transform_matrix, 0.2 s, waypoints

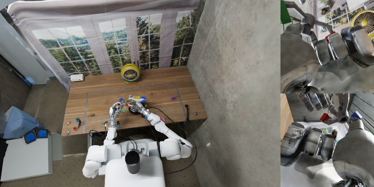R 458 40 266, -14 87 48, -85 -36 40, 37, tips -39 -142 239, -37 -189 239, -11 -149 138, 8 -150 135, 27 -154 126. L 443 99 287, 30 -83 47, 95 32 -4, 15, tips -50 155 230, -50 179 231, -27 152 133, -6 155 129, 17 164 122. Camera -182 -35 1406, 55 -3 -84, -7 -100 -1
right matrix: -0.514 -0.846 -0.142 0.458 0.349 -0.358 0.866 0.040 -0.783 0.395 0.480 0.266; gripper: 0.037; thumb: -0.039 -0.142 0.239; index: -0.037 -0.189 0.239; middle: -0.011 -0.149 0.138; ring: 0.008 -0.150 0.135; little: 0.027 -0.154 0.126
left matrix: 0.121 0.946 0.302 0.443 -0.451 0.323 -0.832 0.099 -0.884 -0.036 0.466 0.287; gripper: 0.015; thumb: -0.050 0.155 0.230; index: -0.050 0.179 0.231; middle: -0.027 0.152 0.133; ring: -0.006 0.155 0.129; little: 0.017 0.164 0.122

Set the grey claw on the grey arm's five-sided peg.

right matrix: -0.516 -0.845 -0.145 0.460 0.343 -0.358 0.869 0.026 -0.785 0.398 0.474 0.293; gripper: 0.040; index: -0.037 -0.188 0.239
left matrix: 0.094 0.941 0.325 0.452 -0.379 0.336 -0.862 0.103 -0.920 -0.043 0.389 0.279; gripper: 0.000
